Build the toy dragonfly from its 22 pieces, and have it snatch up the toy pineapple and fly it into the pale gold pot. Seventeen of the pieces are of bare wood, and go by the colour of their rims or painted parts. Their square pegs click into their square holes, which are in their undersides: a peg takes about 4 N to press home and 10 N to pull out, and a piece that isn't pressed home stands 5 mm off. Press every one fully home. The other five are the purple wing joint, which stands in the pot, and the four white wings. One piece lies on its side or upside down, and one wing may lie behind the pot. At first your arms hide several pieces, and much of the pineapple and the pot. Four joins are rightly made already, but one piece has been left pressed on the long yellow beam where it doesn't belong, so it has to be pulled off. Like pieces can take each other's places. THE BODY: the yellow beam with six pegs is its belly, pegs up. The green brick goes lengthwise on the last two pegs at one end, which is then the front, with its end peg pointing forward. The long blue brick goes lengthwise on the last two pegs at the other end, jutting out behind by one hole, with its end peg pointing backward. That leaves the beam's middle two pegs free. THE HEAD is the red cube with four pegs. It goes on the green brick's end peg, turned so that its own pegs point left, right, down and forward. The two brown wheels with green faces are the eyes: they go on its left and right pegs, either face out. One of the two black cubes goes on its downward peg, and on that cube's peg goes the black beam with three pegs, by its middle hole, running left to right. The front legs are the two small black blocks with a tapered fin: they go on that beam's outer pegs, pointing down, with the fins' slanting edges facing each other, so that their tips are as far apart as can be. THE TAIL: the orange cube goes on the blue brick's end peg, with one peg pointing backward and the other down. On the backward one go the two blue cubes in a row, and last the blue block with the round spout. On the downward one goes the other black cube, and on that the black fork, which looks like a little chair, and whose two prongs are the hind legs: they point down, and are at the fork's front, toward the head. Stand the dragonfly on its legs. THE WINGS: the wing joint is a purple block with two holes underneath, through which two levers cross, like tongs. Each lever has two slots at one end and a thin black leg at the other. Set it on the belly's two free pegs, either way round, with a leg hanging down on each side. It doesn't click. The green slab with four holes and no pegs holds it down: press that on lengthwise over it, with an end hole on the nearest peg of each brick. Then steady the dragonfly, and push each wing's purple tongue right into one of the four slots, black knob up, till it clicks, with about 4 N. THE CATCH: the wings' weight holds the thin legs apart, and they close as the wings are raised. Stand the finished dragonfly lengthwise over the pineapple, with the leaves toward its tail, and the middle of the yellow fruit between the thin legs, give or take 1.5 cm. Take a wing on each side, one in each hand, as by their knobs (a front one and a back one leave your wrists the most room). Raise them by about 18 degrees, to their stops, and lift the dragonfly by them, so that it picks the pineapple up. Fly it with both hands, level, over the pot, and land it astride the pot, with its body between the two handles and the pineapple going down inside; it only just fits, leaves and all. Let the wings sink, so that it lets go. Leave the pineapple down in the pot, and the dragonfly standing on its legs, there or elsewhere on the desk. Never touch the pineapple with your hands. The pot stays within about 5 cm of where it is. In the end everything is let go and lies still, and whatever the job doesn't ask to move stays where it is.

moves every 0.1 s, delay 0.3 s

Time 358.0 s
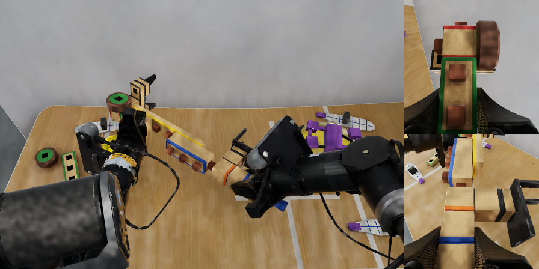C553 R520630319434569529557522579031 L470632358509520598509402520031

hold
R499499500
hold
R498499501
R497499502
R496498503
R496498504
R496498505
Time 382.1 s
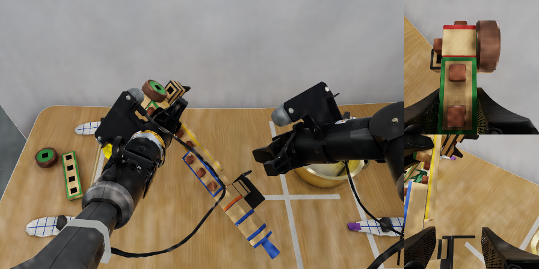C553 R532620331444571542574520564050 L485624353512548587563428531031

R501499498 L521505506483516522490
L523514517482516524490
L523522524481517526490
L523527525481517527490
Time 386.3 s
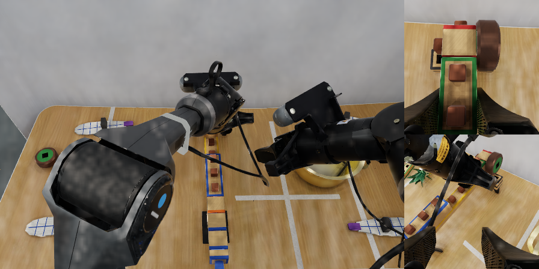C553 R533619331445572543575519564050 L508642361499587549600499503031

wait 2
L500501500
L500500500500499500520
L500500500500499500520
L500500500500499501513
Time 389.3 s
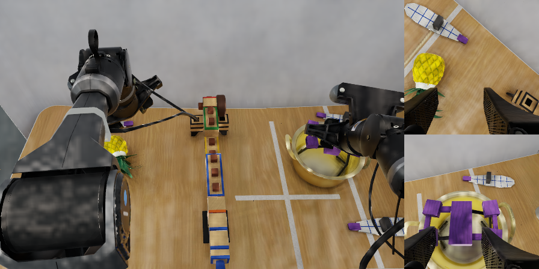C553 R574630346514577562597501476050 L465630359495592540579479558049

hold
hold
hold
hold
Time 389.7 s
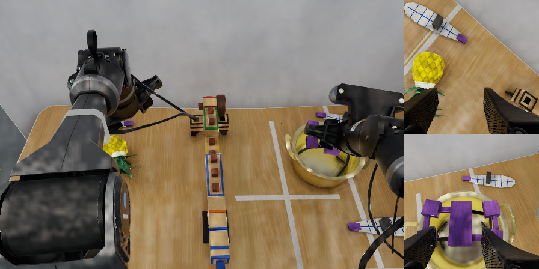C553 R574631347515577562597501476050 L465630359495591540579478558049

hold
R500505504500500500490
R501508507500499500490
R502514512500499500495
R502517515
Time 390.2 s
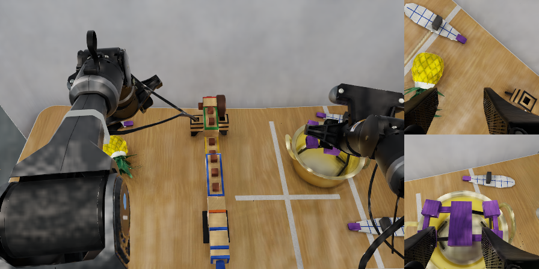C553 R574631347515577562597501477048 L465630359496591541579478558049

R502517516
R502515515
R501510511
R501506509
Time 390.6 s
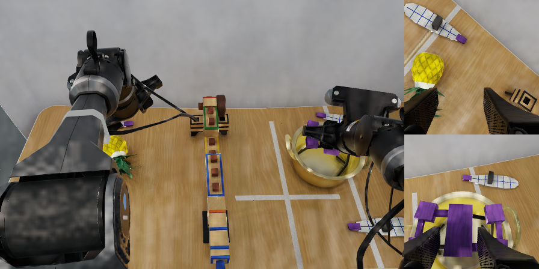C553 R575636350514577562598499479041 L465630359496591541579478558049

R501502506
R500500504
R500498503
R500497502
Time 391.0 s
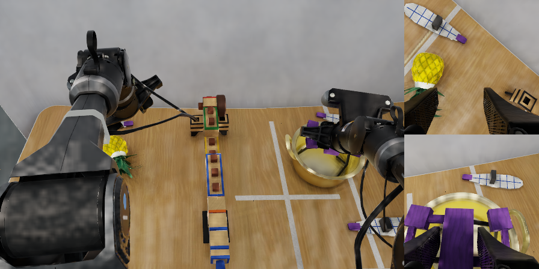C553 R575640353514578562598499479041 L465630359496591541579478558049

R500497502
R500497502
R500498502501501501478
R500498502501501501478
R500498501501501501488
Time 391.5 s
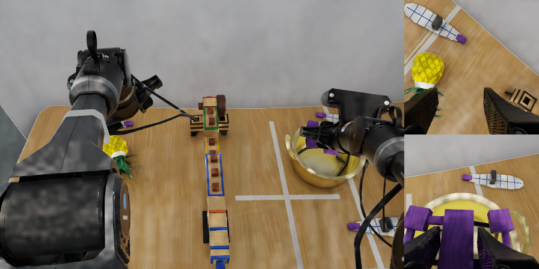C553 R576641354514577562598499479041 L465630359496591541579478558049

R500498501501501500487
R500498501500501500487
hold
hold
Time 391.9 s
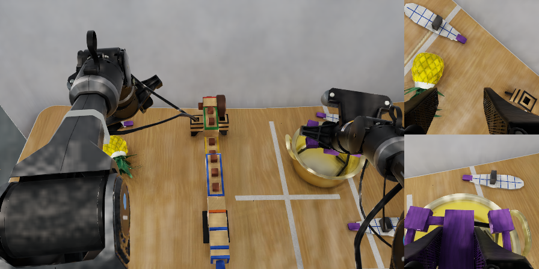C553 R575641354514577562598500478032 L465630359496591541579478558049

hold
hold
hold
R500498500 L499499499
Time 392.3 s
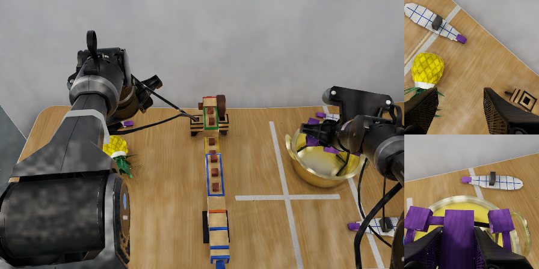C553 R576640354515577562597501476032 L465630359496591541579478558049

R499495500 L498499499
R499487501 L497499498
R500481500 L497499498500499500500
R500472500 L498500498
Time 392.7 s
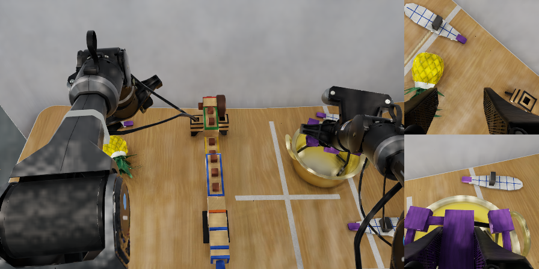C553 R576640354515577562597500477032 L465630359496591541579478558049

R500467499
R499464498
R499464498
R499466497
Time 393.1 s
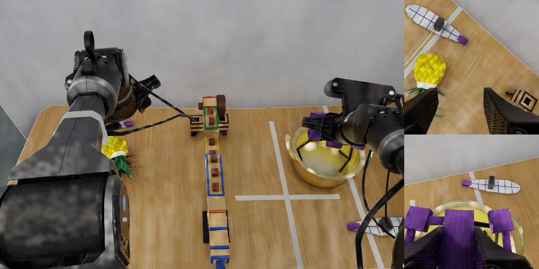C553 R576634355515578561597500477032 L464629358495591541578478558049

R498467497
R496472498
R494475499501499501490
R484478503501498502490
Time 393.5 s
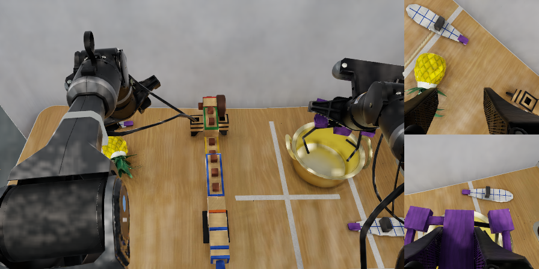C553 R576623355515578561597499477032 L464629358495591541578478558049

R476479507501496502490
R462478510501495503490
R455477512501494502490
R448479511500493502490
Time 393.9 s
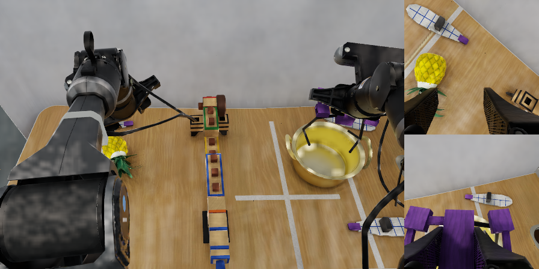C553 R573616356513578562598500479032 L464629358495591541578478558049

R446481508500493501490
R445481504500494501490
R445480502500494501490
R445480499501495501490
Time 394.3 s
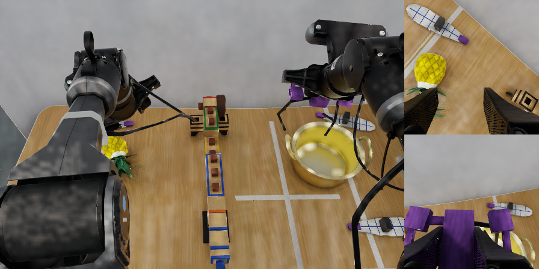C553 R557608361507577564599502487032 L464629358495591541578478558049

R445480496501496501490
R446485490500497501490
R448490486500497500490
R451498479499497499490
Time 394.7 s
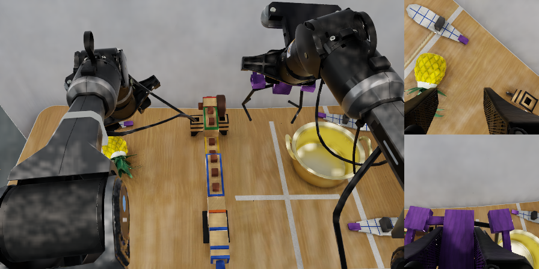C553 R538601362500576565600503496032 L464629358495591541578478558049

R453505475498498498490
R462508475498499497490
R470509477499499497490
R482507484
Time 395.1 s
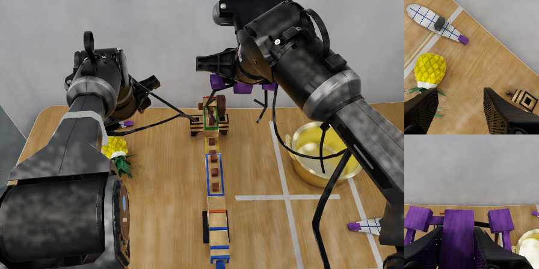C553 R519597357497575566600503501032 L464629358495591541578478558049

R491507490
R499505495
R502505497
R503504498
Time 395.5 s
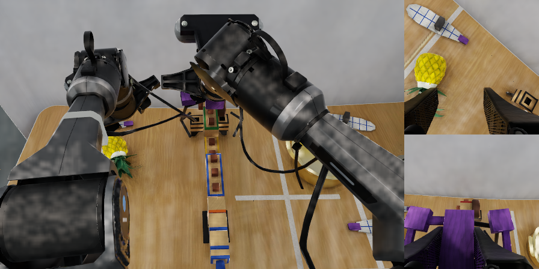C553 R508599350496576565600502504032 L464629358495591541578478558049

R504504499
R504504499
R503503499
R503503499
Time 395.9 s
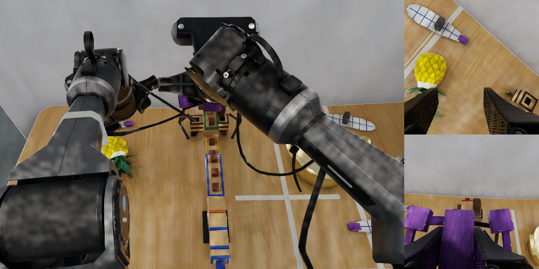C553 R507599349497576565600501503032 L464629358495591541578478558049

R502501499
hold
hold
hold
hold
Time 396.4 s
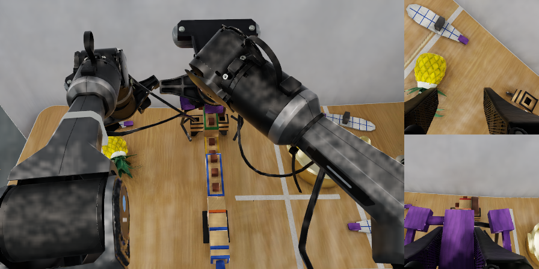C553 R508600349498576565600500503032 L464629358495591541578478558049

R500502501
R500505501
R500511502
R498516503501500500490
R497522504
R497525504
R496529503
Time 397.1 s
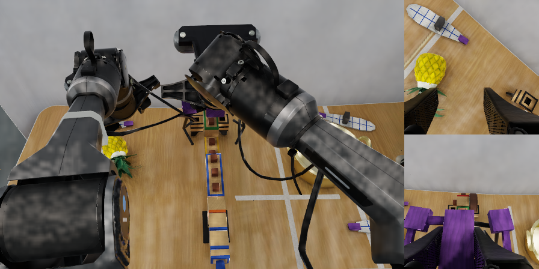C553 R509603348500577564600498502032 L464629358495591541578478558049

R496530503
R496530503502499502490
R495530503
R495528503
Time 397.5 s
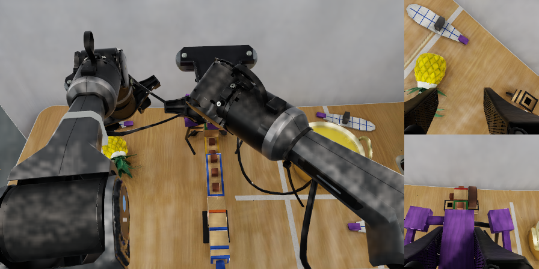C553 R509613349501577564600498502032 L464629358495591541578478558049

R495526502
R495519502
R495513501
R495507502
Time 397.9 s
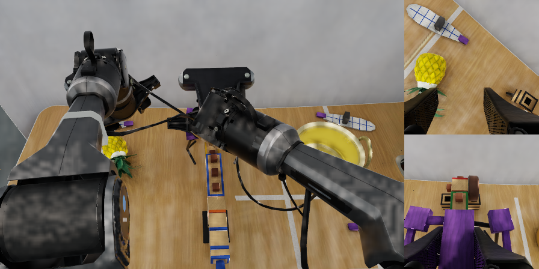C553 R509622349501576565600498501032 L464629358495591541578478558049

R496503502
R496502501
R496502501
R496502501
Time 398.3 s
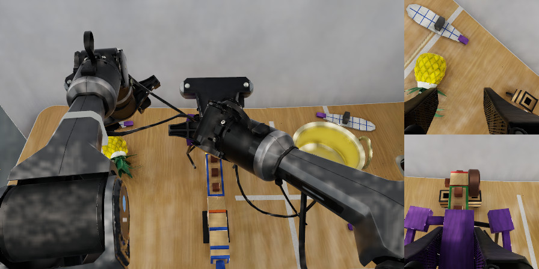C553 R509626349501576565600498501032 L464629358495591541578478558049

R496501501
R497501501
hold
hold
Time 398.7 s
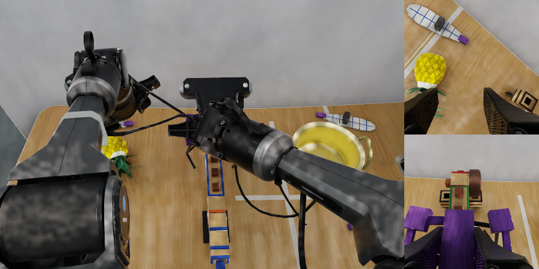C553 R509627349500576565600499501032 L464629358495591541578478558049

hold
hold
hold
R500502498499498500490
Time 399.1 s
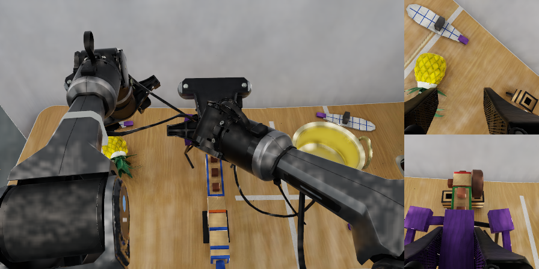C553 R508627349499576565600499502032 L464629358495591541578478558049

R501503496498497500490
R500506496498497500490
R501508497
R501509499
R501510500
R502510501
R502511501
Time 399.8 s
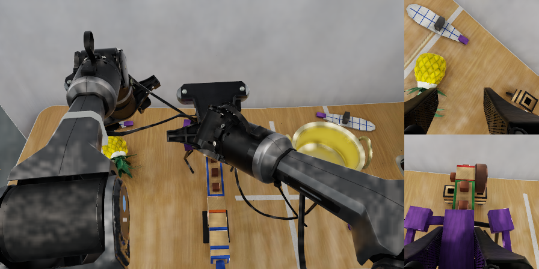C553 R508629348497577564600499506032 L464629358495591541578478558049

R502510500
R503508500
R502505500
R502503500
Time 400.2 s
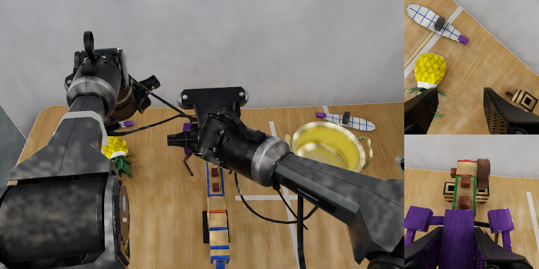C553 R508632348497577564600499506032 L464629358495591541578478558049

R502502500
R502501500
R502501500
R502501500
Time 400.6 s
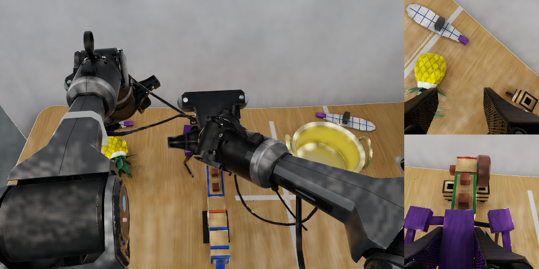C553 R508634348497577564600499506032 L464629358495591541578478558049

R502501500
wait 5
R501500500
R501501501
R501502501
R501503500
R500504500
R499504500
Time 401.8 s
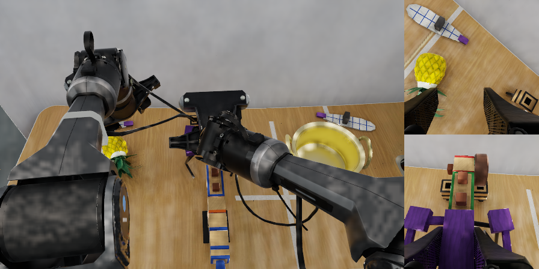C553 R508634348497577564600499505032 L464629358495591541578478558049

R499504500
R499504500
R500504500
R500503499
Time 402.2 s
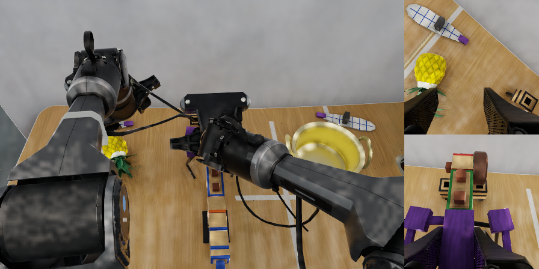C553 R509635348497577564600499505032 L464629358495591541578478558049

R500503499
R501503499
R501503499
R501503499
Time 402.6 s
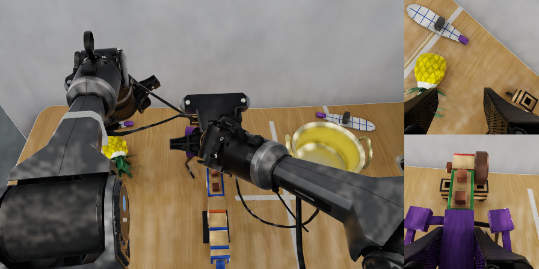C553 R508636348497577564600500505032 L464629358495591541578478558049

hold
hold
hold
R500502500
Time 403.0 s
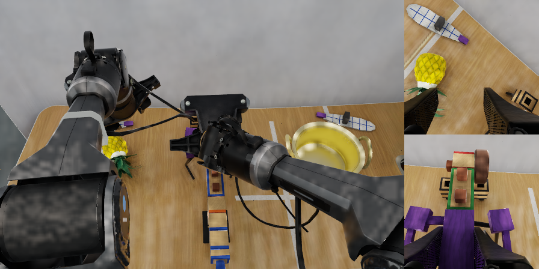C553 R508636348497577564600500505032 L464629358495591541578478558049

R500504500
R500506499
R500506499499501500490
R500505499
R501504499
R501503499
R501503499
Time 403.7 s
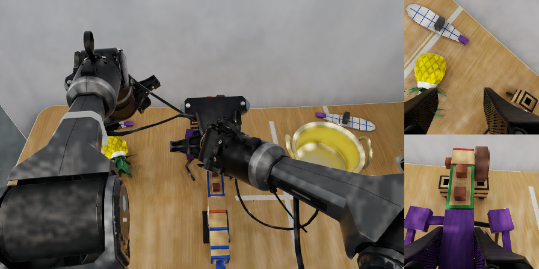C553 R508638348497577564600500505032 L464629358495591541578478558049

R500501500
R499499500501500500490
R499499500501500500514
R499499500500500500509
R499499500500500500505
R499498501
R499497501
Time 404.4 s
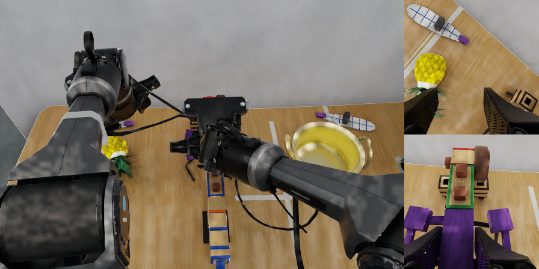C553 R509638348498577564600499505038 L464629358495591541578478558049

R498497501
R499497501
R498497501
R498497501
R498498501
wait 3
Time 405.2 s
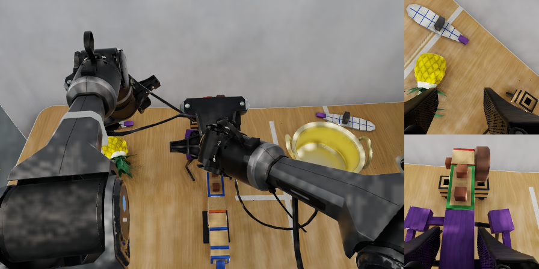C553 R508638348497577564600500505041 L464629358495591541578478558049

R500496498 L492501499501499503500
R500493497 L483503499501497505500
R501485494 L463506496503494511512
R501478492 L446508494505493516512
R509472491501501500500 L430510487506493522506
R518470491500503500500 L421510483507494526500
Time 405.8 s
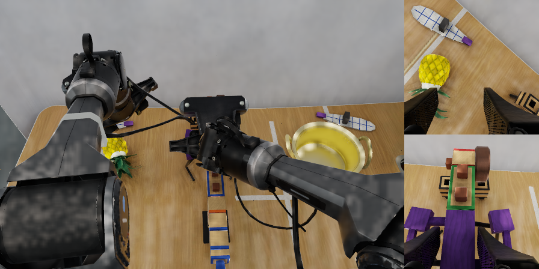C553 R508637348497577564600500504041 L461630357492591541578480560052

R536473493499506500500 L423511476508499527500
R552477496497508500500 L430512472507503526500
R568482495497510501500 L451517468506510520500
R577486492496511501500 L469522466504515515500
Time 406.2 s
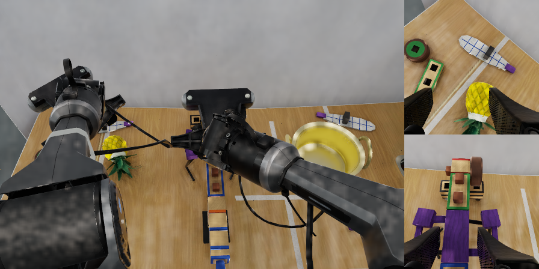C553 R511629345498577564600500503041 L438635352468584544575494566061

R570490488497510501500 L497530464502520506500
R560493486498509501500 L516536464500523500500
R540496488499506501500 L530534469499521494500
R526497490500504501500 L536529474499518490500
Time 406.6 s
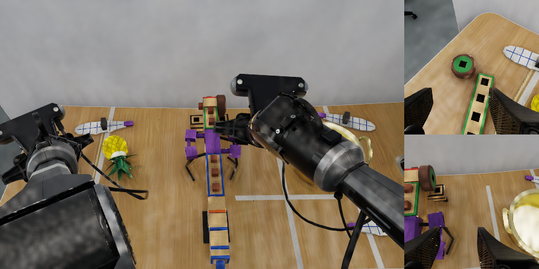C553 R533623344505579561600501490041 L421642339455573552580507559061

R513499494 L529518483499512492500
R507500496 L519511490500507494500
R503500497 L509504496500503497500
R502500498 L504501499
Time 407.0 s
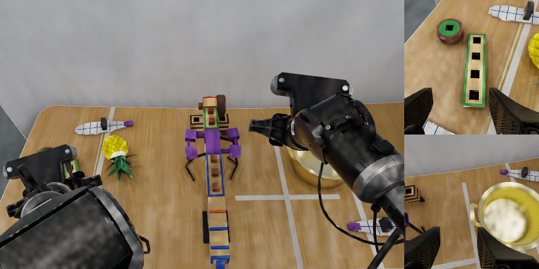C553 R546621341508580559599502483041 L429653328471575559591504540061

R502500498
R502500498
R501500498
hold
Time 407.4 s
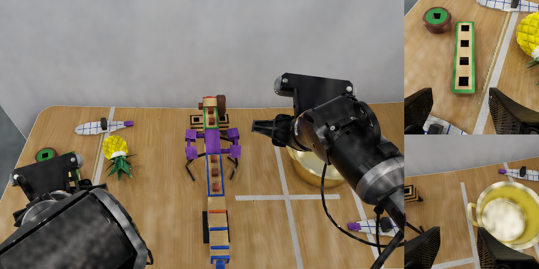C553 R546621341508580559599502483041 L432655326476576560593500537061

hold
hold
hold
L499505504501501500494
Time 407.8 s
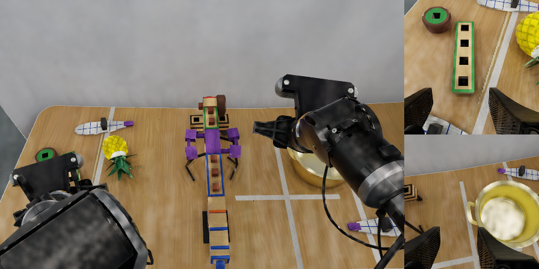C553 R547621340509580559598502483041 L432655326476576560593500537061

L498509508501501500494
L496516513
L494521515
L493519516
L492516516
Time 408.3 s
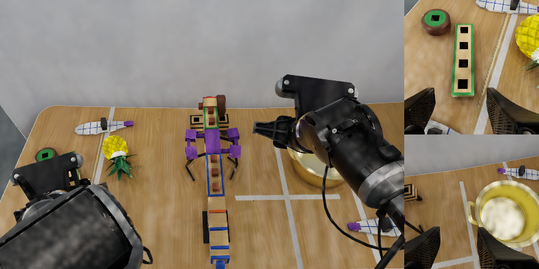C553 R547621340509580559598502483041 L432656327476576561593500536056

L494512513
L496510511
L498507507
L499505505
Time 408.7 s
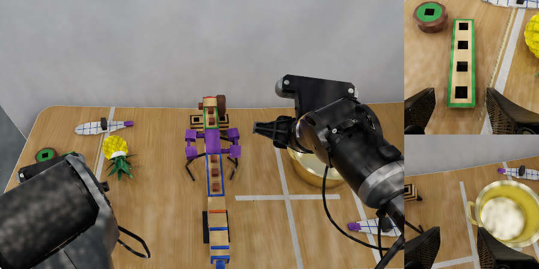C553 R547621340509580559598502483041 L430662331477576560593500537055

L499503504
L499502503
L500502503
L500503503
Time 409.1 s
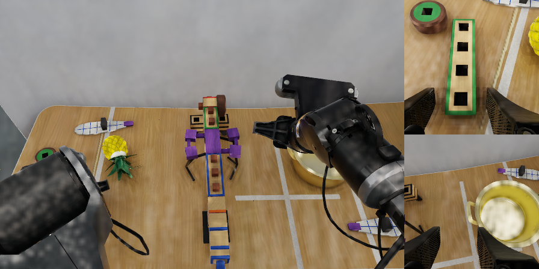C553 R547621340509580559598502483041 L429664333476576560593500537055

L500502502500501500463
L500501501501500500463
L500500501501500500477
L500500500500500500489
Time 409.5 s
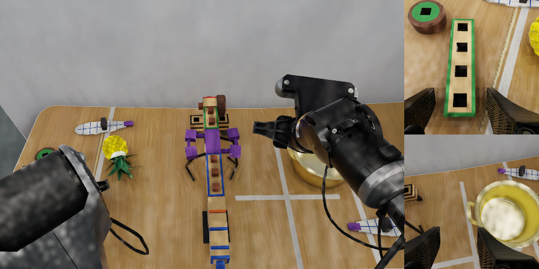C553 R547621340509580559598502483041 L429664333477576560593500536048

L500500500500500500489
L500500499500500500489
hold
hold
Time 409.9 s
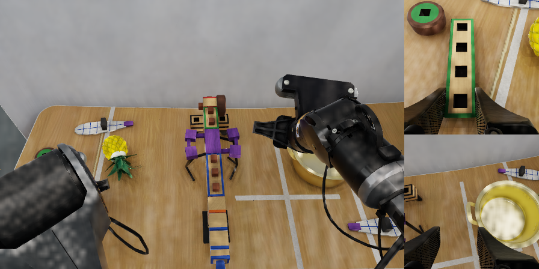C553 R547621340509580559598502483041 L429664334477576561593500536030

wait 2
R499502501498502503500 L500497500
R498504501496504506500 L501495500
R494508503492509514521 L501489500
R490511505488513521521 L500483500500500500490
R484512507484517528510 L495472503502498502490
R478511509482518534500 L491464505504496504490
R475505515483518538500 L483450508509490507490
